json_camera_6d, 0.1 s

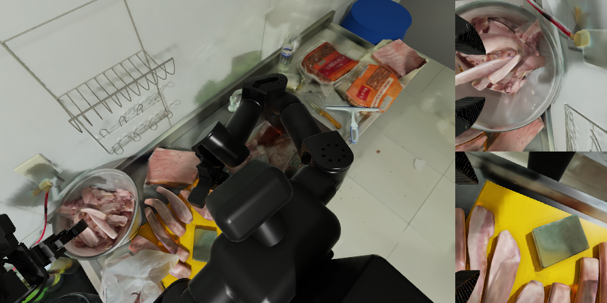R -26 184 887, 10 67 74, -91 -24 34, 103. L -455 230 703, -5 -13 99, 86 -52 -3, 57. Camera 1033, 0 -46 -89
{"right": {"position": [-0.026, 0.184, 0.887], "rotation": [-0.406, 0.705, -0.581, -0.908, -0.241, 0.343], "gripper": 0.103}, "left": {"position": [-0.455, 0.230, 0.703], "rotation": [-0.514, -0.847, -0.139, 0.857, -0.515, -0.030], "gripper": 0.057}}

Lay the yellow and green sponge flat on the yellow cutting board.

{"right": {"position": [-0.020, 0.149, 0.880], "rotation": [-0.470, 0.681, -0.562, -0.880, -0.313, 0.358], "gripper": 0.102}, "left": {"position": [-0.455, 0.230, 0.703], "rotation": [-0.514, -0.847, -0.138, 0.857, -0.515, -0.030], "gripper": 0.057}}
